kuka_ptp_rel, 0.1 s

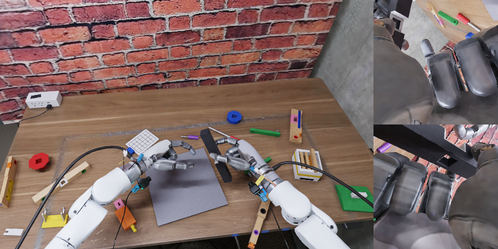R joints -77 -34 -9 -121 12 -3 -1, 490 -86 192, 25 94 -22, -91 30 28, 24, tips -56 -149 229, -54 -181 230, -26 -147 132, -5 -150 127, 11 -158 120. L joints 44 43 35 -97 -15 -12 -17, 486 -17 165, -31 -85 -43, 95 -23 -23, 42, tips -75 143 218, -76 195 218, -34 149 120, -14 153 120, 4 157 115. Camera 41 66 873, 64 -10 -76, -15 -99 0

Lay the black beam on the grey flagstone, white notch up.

R: PTP_REL {A1 0.36, A2 0.93, A3 -0.96, A4 1.00, A5 -0.44, A6 1.29, A7 -0.45}
R: GRIP(0.0)
L: GRIP(41.0)
